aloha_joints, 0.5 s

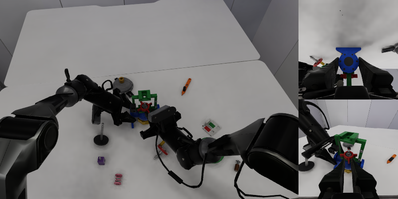R joints 44 123 -52 24 -50 -11, 406 0 86, 85 42 -31, 44 -90 -1, 14. L joints -15 133 -98 -48 57 -77, 441 65 44, 1 -65 -76, 100 2 0, 52. Camera 14 44 688, 60 -6 -80, -10 -99 0
[-0.263, 2.326, -1.702, -0.841, 0.990, -1.335, 0.52, 0.760, 2.153, -0.903, 0.420, -0.865, -0.189, 0.14]

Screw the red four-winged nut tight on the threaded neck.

[-0.263, 2.326, -1.702, -0.841, 0.990, -1.335, 0.11, 0.753, 2.176, -0.937, 0.428, -0.856, -0.206, 0.14]
